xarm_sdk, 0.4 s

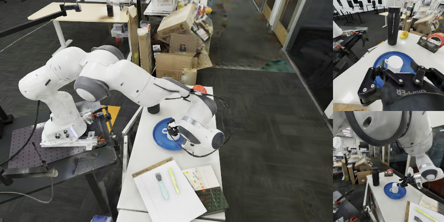R 511 -224 117, -9 85 -51, 99 11 0, 88. Camera 164 -906 928, 29 67 -68, 92 -39 0
arm.set_servo_cartesian([511.0, -223.5, 117.5, 179.7, -59.1, 96.7])
arm.set_gripper_position(850)

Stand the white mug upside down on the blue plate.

arm.set_servo_cartesian([508.0, -222.6, 137.0, 181.1, -60.0, 94.6])
